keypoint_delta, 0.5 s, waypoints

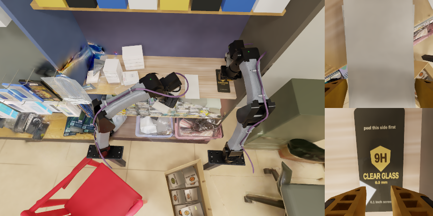R 353 715 558, 2 97 25, 100 0 -8, 25. L 17 731 435, 19 92 34, 85 2 -52, 78. Camera 1464, 0 89 46, 100 0 0

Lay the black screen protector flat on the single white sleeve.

R500500500504500500495500501 L487479492504493511512497502
